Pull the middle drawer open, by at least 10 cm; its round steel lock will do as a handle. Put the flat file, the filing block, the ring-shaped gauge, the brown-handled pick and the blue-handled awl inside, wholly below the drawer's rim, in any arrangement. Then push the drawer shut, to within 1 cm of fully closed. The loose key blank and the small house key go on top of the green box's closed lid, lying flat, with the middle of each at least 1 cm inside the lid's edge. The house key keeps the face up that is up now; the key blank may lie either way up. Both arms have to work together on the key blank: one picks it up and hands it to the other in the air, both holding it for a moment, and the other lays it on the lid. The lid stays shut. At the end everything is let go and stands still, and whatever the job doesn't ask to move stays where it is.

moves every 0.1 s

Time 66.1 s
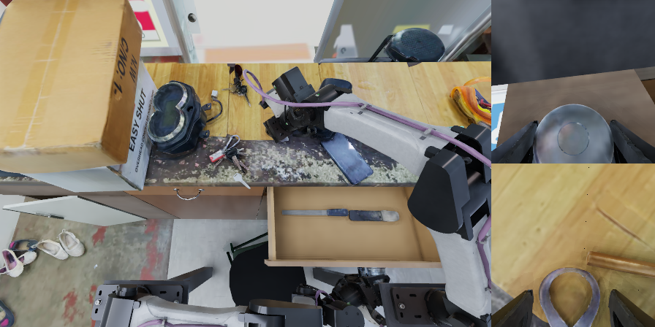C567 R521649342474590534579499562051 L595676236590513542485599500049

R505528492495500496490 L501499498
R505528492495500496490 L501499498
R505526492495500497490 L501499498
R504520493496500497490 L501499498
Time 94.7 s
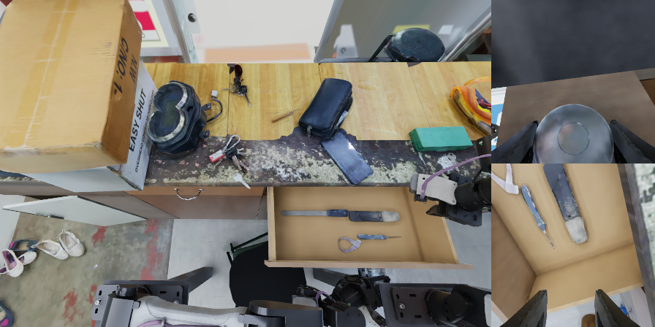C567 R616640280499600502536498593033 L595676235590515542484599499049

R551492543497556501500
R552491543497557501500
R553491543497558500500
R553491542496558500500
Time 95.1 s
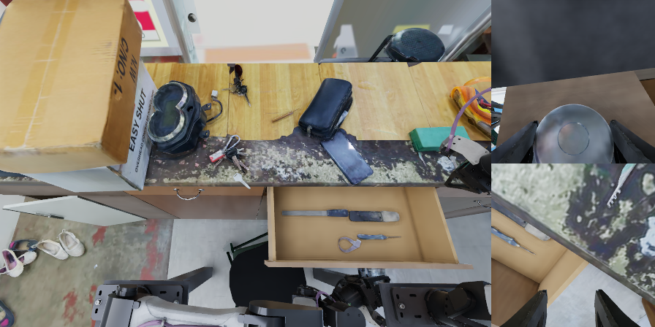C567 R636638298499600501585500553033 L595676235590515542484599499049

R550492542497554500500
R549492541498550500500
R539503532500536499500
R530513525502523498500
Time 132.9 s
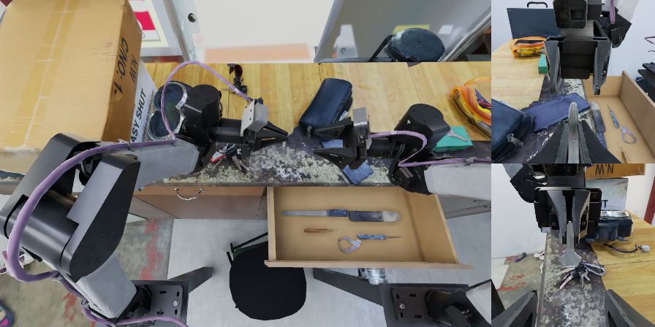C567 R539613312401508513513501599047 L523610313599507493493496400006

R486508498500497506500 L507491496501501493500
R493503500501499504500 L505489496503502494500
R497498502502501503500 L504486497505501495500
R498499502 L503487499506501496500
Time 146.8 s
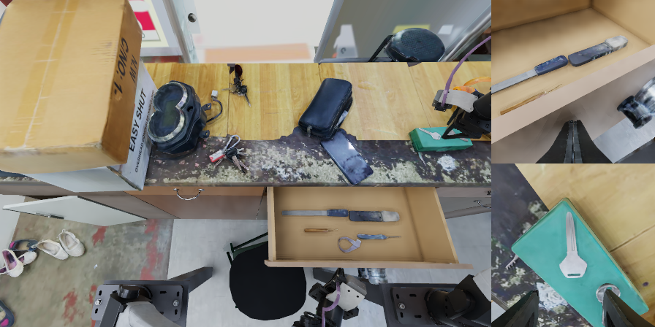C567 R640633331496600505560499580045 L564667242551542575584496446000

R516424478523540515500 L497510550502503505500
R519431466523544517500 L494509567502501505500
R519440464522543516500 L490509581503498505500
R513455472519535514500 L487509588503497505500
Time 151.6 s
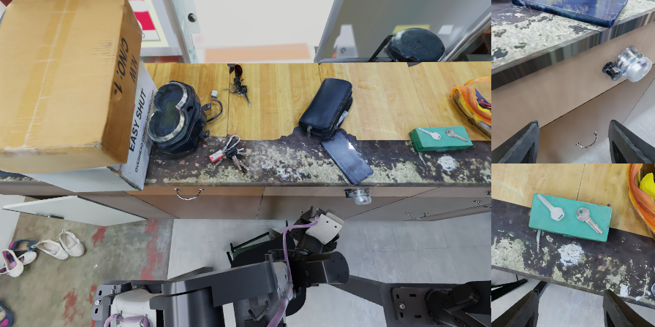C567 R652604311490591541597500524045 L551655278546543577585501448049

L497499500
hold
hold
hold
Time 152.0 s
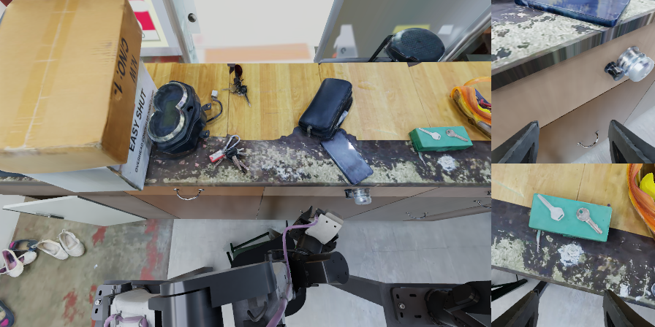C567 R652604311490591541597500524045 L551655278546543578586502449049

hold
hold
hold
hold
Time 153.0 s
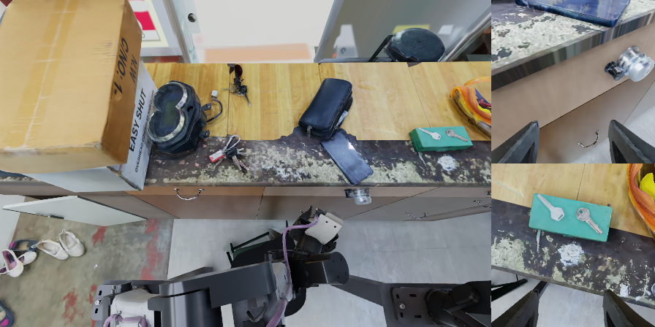C567 R652604311490591541597500524045 L550655278546544578586502449049

done
